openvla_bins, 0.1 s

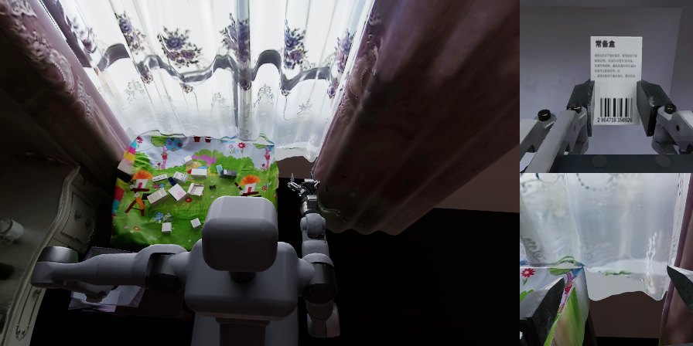R 199 1 1426, -7 -71 70, 100 -6 4, 88. L -642 508 1481, 2 18 98, 99 13 -4, 32. Camera 1621, 2 -50 -87

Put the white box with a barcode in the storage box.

128 128 128 128 128 128 255 128 130 131 128 128 128 0
